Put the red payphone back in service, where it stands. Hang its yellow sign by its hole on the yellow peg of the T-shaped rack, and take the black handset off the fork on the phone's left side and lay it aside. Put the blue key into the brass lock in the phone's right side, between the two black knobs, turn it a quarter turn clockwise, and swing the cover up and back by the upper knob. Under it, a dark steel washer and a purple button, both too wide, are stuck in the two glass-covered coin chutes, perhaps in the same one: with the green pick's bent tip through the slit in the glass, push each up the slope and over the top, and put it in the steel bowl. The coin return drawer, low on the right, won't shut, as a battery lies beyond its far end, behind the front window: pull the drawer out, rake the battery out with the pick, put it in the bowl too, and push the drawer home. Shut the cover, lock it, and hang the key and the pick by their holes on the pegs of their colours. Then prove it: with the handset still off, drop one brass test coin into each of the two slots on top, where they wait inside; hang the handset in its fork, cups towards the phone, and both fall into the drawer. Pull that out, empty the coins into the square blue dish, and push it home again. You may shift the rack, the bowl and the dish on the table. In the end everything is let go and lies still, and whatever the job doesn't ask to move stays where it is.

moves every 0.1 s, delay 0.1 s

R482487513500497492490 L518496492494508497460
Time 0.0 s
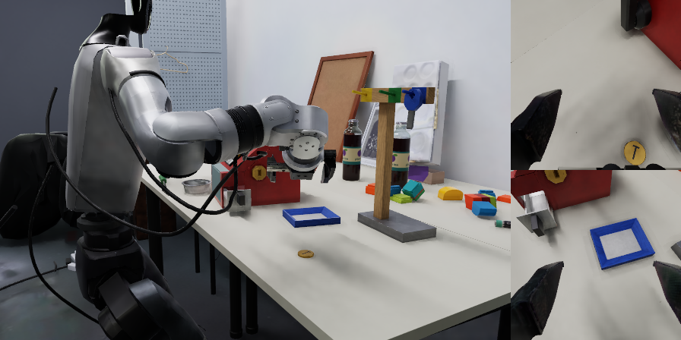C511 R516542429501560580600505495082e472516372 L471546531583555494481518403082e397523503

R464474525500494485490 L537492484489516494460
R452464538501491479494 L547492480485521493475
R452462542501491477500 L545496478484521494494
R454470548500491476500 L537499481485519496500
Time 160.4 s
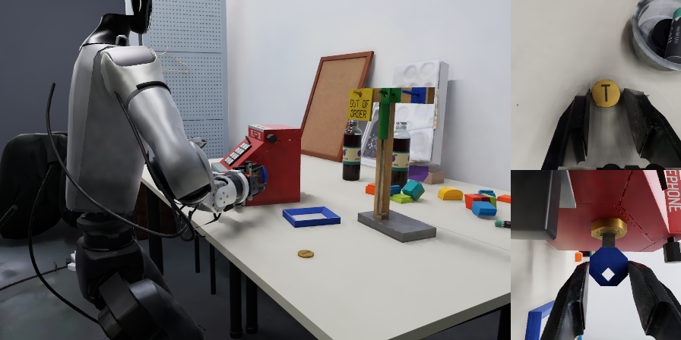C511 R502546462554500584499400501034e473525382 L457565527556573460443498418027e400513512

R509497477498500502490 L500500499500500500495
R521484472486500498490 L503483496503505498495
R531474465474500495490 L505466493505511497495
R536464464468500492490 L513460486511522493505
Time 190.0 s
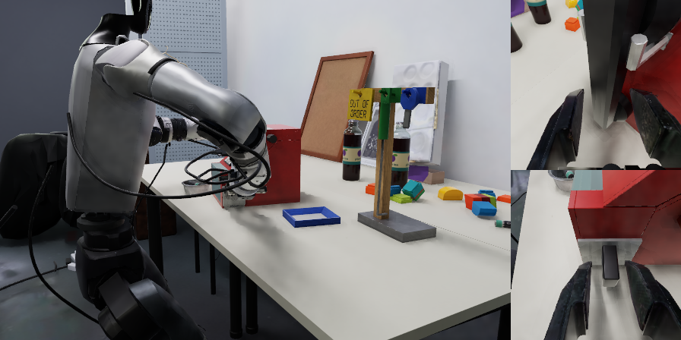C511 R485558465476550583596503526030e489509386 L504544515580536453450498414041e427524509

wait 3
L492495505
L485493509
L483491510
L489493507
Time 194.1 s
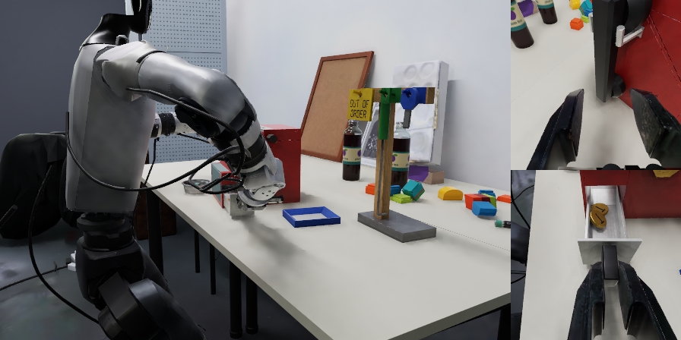C511 R491558445476550583597503526012e483503376 L494540521581536453450499413041e419521511

R516489463
R519481466
R527473471
R535470474502502499490
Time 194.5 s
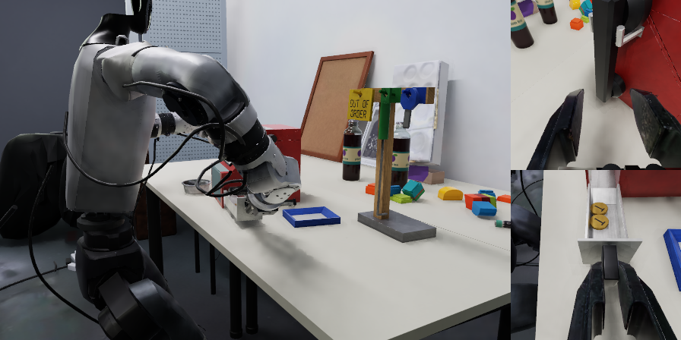C511 R496555431474551582596504527012e481499373 L494540521581536453450499413041e419521511

R541474472497510498490
R545478470493517497490
R545487469489522497490
R545494470488523497490
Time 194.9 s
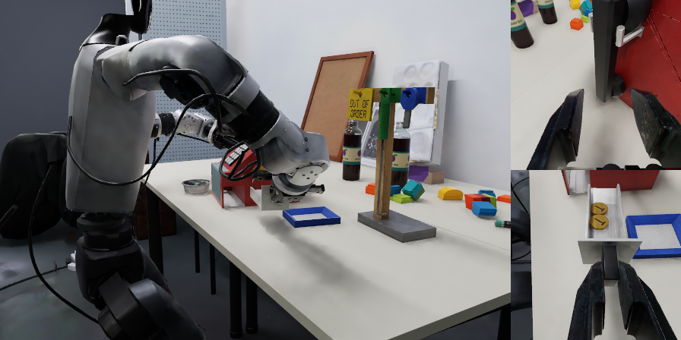C511 R508548422484556581598504517012e480494372 L494540521581536453450499413041e419521511

R540500472490521497490
R535502475491518497490
R523500484495512498490
R514497492498506498490
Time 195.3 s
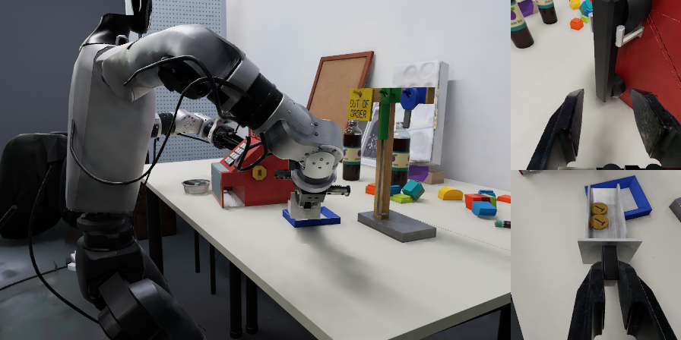C511 R518549414500566575600504497012e480491371 L494540521581536453450499413041e419521511

R508495496500503498490
R507495497501502498490
R506495498
R506495498501502498490
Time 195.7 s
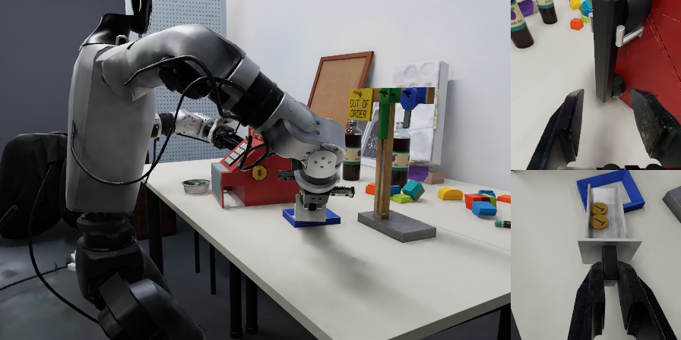C511 R520550412503568573600503493012e480491371 L494540521581536453450499413041e419521511

R505495499
R503497499
R502498499
R502499499
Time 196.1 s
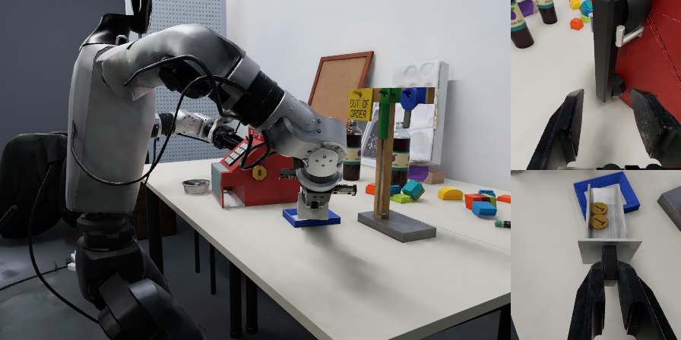C511 R521549412504567574600503492012e480491371 L494540521581536453450499413041e419521511

hold
hold
hold
hold
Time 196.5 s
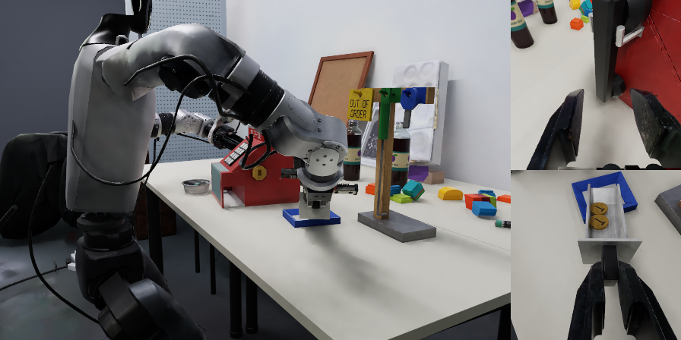C511 R522549412505568574600502492012e480491371 L494540521581536453450499413041e419521511

R500495502493500501490
R500490503485500501490
R499489505479499502490
R497493505477499503490
R497494506477500503490
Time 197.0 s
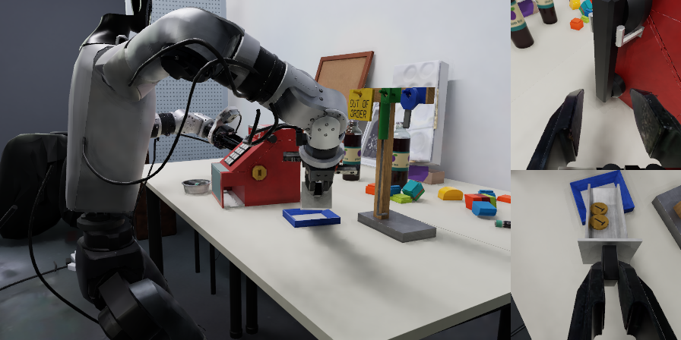C511 R523543414504578563600501492012e480486372 L494540521581536453450499413041e419521511

R498493506476501502490
R499492508476501502490
R500492510476501502490
R501491510476501502490
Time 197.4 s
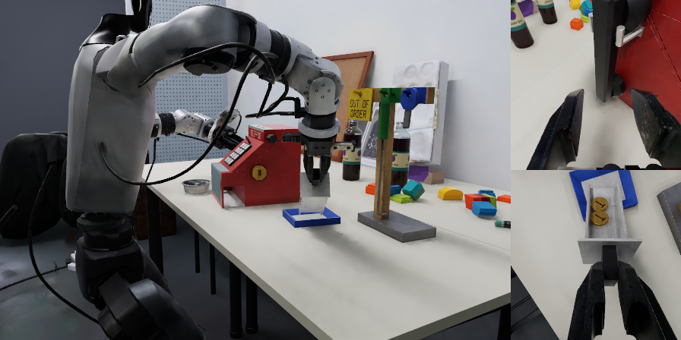C511 R523539419502591541600501493012e484484376 L494540521581536453450499413041e419521511

R503491509476502501490
R503494504480503501490
R504498499485503500490
R504499498488503499490
